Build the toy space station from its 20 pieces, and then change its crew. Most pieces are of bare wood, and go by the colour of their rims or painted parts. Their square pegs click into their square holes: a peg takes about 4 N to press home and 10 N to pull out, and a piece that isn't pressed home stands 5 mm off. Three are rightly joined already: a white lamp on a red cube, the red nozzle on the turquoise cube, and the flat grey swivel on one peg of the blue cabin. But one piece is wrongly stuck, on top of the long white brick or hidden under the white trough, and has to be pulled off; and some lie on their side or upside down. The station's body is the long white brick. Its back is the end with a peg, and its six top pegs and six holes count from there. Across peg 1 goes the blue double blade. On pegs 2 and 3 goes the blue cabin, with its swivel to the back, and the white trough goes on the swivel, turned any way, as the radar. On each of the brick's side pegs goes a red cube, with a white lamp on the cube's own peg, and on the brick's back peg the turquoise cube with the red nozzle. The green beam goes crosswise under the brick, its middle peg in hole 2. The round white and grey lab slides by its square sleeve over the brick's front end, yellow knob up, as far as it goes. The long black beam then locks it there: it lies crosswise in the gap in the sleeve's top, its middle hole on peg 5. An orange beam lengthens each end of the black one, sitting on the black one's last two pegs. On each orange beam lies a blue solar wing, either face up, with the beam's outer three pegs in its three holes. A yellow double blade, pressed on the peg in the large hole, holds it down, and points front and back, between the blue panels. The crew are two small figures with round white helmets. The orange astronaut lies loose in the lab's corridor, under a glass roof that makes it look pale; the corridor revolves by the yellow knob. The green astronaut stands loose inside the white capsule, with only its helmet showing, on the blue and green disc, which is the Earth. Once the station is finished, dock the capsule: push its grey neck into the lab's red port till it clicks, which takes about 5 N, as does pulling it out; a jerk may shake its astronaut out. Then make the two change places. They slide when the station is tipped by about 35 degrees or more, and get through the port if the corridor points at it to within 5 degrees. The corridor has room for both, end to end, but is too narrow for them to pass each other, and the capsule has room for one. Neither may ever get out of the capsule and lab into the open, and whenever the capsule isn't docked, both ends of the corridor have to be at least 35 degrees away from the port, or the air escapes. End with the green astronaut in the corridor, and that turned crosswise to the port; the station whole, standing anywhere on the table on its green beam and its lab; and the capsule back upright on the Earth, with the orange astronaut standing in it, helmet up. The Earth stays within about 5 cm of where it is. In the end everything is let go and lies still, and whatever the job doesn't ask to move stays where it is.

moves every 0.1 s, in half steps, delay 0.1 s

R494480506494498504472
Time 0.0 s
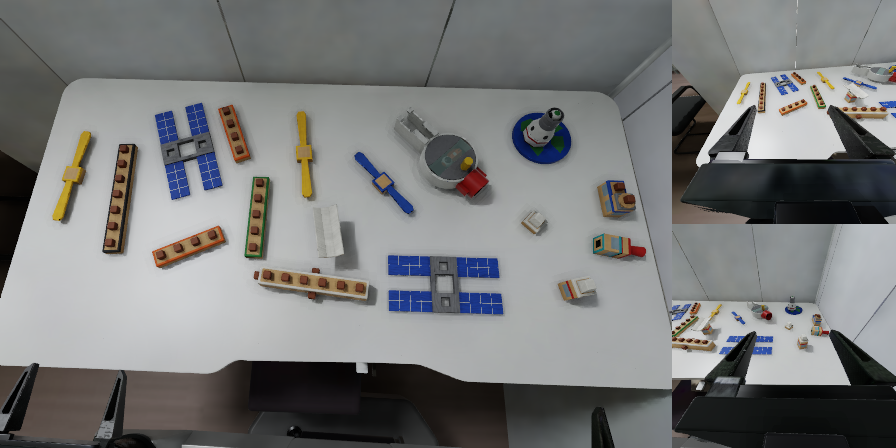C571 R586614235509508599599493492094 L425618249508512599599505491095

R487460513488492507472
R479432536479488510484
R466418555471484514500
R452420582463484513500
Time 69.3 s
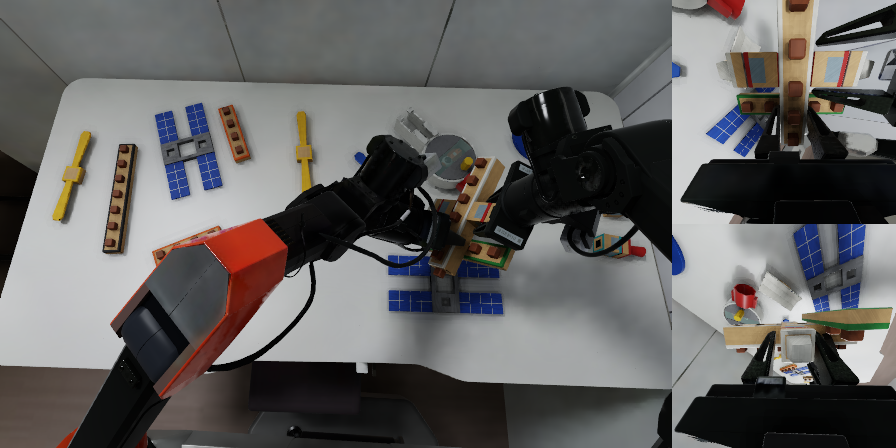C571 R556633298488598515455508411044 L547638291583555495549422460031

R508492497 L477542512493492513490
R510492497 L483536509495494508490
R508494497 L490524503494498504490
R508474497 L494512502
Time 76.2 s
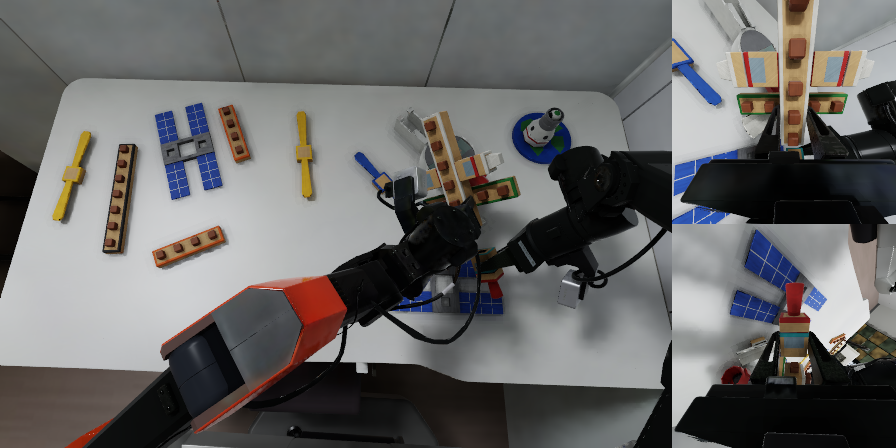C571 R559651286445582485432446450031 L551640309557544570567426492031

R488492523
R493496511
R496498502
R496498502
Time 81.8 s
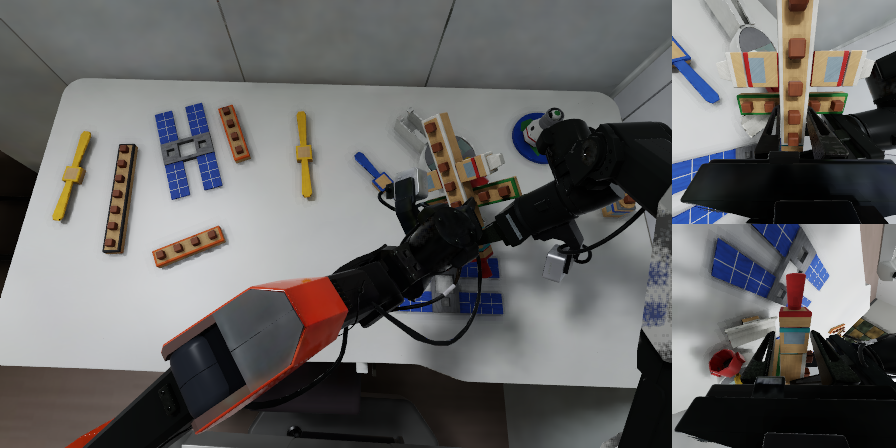C571 R556648294443581487434445449044 L552640309557544570566425492031

R507508487494500496500 L494498506
R507506489494500496500 L494500506
R514490493494500498500 L494498506
R522476498 L494496506
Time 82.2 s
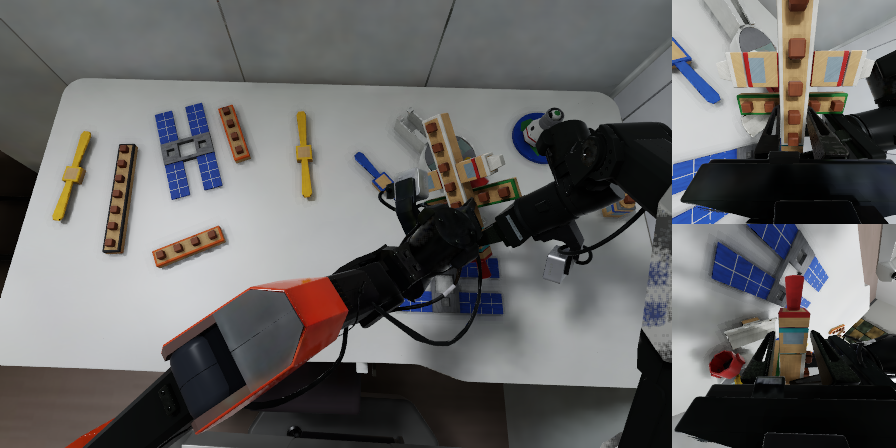C571 R556648293443581485434444450044 L552641308557544569567426492031

R533460508 L495496508
R539454509 L497494508
R546466495 L483494511506506504490
R549482480 L469496512509516507490
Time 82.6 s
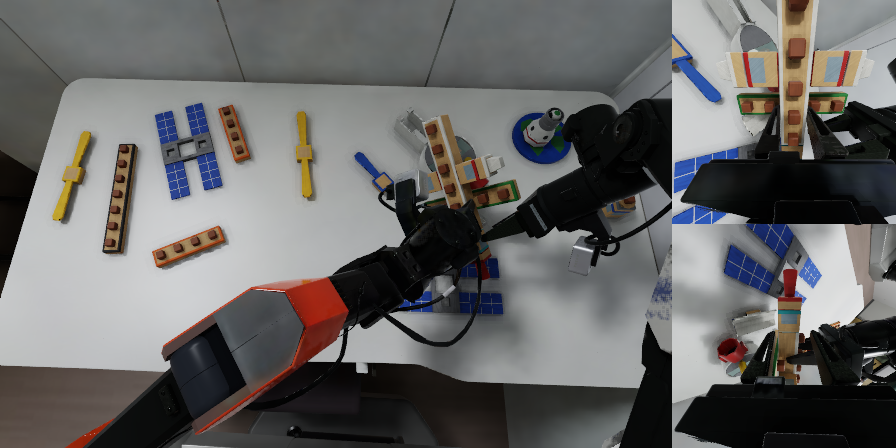C571 R564639294443581486434445448044 L551642308559545567569429487031

R540498471 L443500512511530515490
R526508470 L429498511516542521490
R511514487506492498517 L415494510518550523490
R502514504516480495517 L408494509520554523490
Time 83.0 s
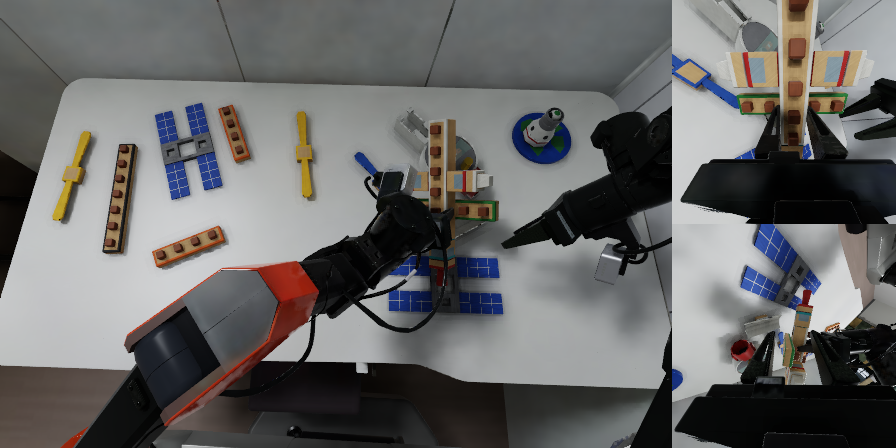C571 R568639291444582487435446446052 L541645306571549551570441459031

R500512522528468494509 L404494509520554525490
R498512530538460493500 L404496509520554525490
R497512540546450493500 L410498509518552525490
R495510544549444490500 L412500508518550525490
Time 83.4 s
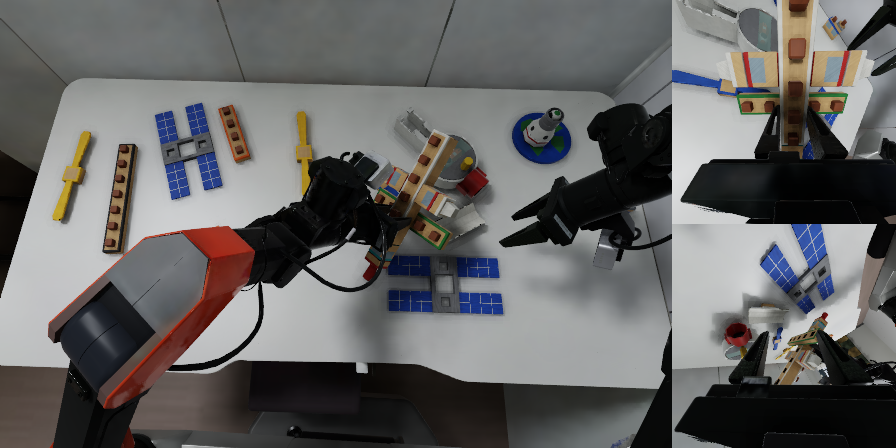C571 R568641297450586495453468418061 L524647305577558525553462424031

R493508547549444490500 L416500506516550525490
R491508545547442491500 L418500506516548523490
R491506545547442491500 L420500506516550523490
R491504545547442491500 L418504506516550525490
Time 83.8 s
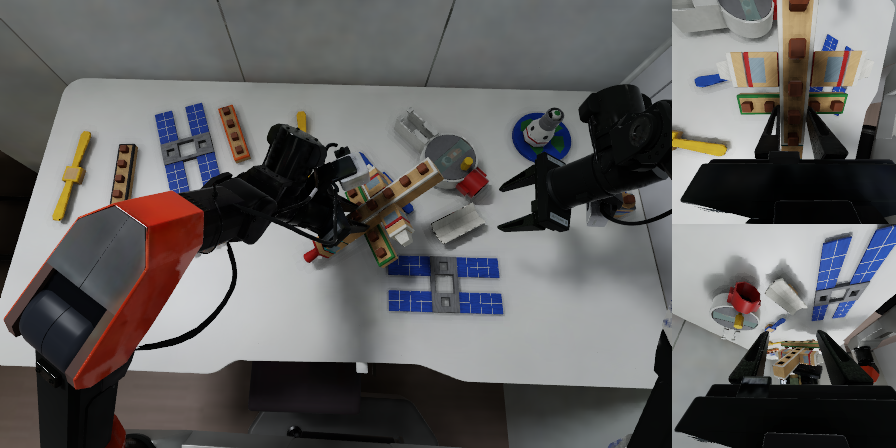C571 R567641307455589508492505400061 L509648304571570504523482405031

R489506543545442489500 L416510504514552527490
R489506543545442487500 L414516500514554529490
R487508543545442485500 L410518501514556531490
R487508541545444485500 L408520499514558531490
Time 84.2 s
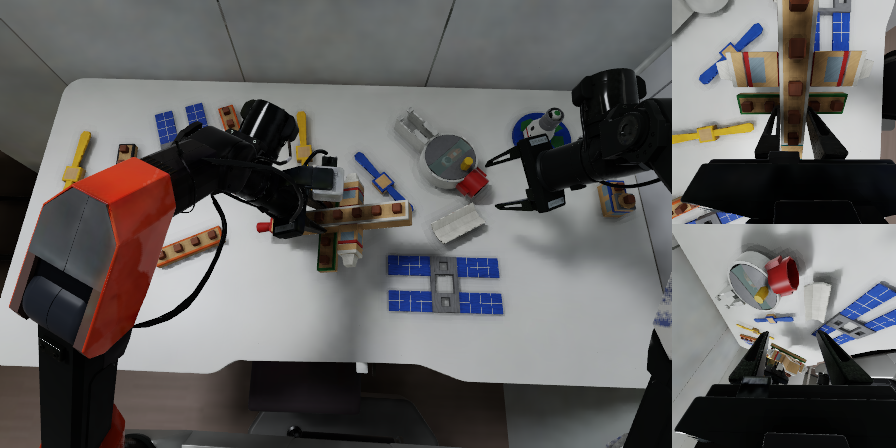C571 R565641317456588521536538415061 L492650304554584489482498402031

R485508539543446485500 L412520496512556531490
R485508537541448483500 L415520494512554529490
R485512535539448481500 L429516493510544525490
R483514535539448481500 L439512492508536522490
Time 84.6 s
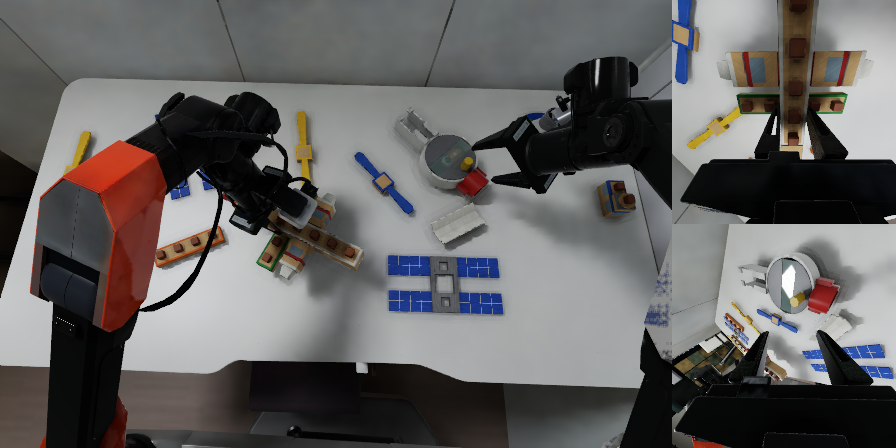C571 R562640326456584533569555453061 L476653304529594483445502416031

R483516535539452481500 L457508493505526514490
R481514536539452481500 L467504492501516510490
R480518532537454479500 L481500493498508506490
R480522532535458479500 L490498495
